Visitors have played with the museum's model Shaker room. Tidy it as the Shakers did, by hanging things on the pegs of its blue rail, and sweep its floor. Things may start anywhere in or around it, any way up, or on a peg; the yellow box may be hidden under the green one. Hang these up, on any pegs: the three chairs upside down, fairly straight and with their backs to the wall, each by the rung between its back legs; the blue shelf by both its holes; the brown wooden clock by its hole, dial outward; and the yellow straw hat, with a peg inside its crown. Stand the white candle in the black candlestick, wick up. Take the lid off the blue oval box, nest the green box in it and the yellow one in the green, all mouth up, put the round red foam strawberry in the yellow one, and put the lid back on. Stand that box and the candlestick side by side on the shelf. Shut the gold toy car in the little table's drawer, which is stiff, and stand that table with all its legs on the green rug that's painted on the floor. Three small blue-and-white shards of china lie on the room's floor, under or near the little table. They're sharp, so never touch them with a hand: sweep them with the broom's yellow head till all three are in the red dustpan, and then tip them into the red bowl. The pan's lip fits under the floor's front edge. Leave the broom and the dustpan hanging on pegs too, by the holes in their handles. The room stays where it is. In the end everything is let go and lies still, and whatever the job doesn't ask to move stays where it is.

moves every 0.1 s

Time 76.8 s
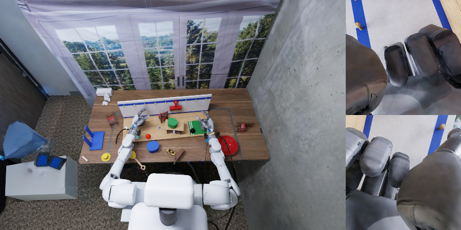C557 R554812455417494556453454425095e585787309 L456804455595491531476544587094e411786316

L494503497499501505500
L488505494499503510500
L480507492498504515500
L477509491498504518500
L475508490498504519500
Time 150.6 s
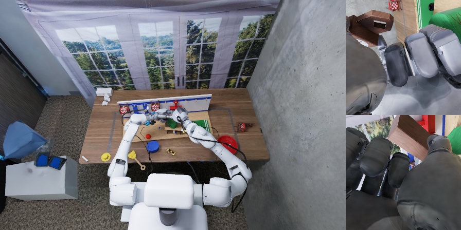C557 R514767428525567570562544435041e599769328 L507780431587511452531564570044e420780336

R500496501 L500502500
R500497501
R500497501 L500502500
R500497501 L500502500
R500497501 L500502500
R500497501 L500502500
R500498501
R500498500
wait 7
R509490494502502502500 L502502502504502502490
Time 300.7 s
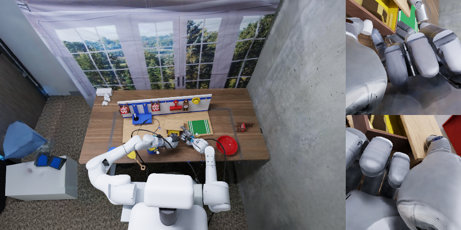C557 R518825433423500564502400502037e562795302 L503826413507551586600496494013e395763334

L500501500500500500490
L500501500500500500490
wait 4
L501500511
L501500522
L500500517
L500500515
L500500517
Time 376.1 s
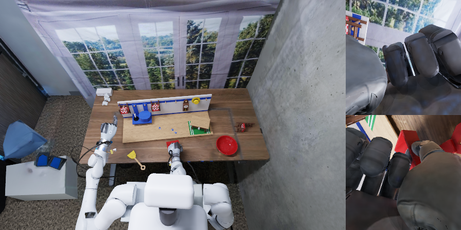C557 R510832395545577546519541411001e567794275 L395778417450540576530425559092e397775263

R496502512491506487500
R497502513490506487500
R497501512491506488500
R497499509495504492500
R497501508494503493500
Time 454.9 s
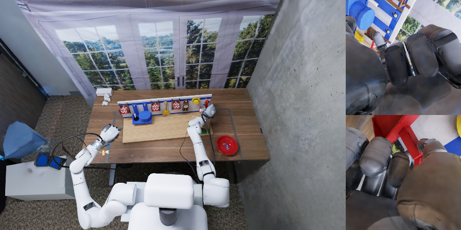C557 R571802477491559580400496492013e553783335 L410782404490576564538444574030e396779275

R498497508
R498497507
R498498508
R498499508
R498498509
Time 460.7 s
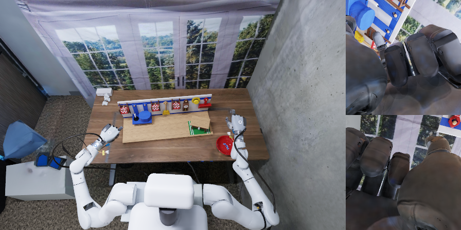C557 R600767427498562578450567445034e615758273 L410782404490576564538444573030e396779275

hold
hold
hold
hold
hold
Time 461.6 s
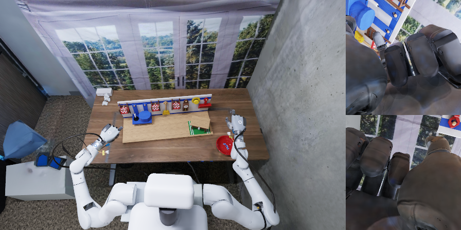C557 R600768427498563578450567445034e615758273 L410782404490576564538444573030e396779275

done
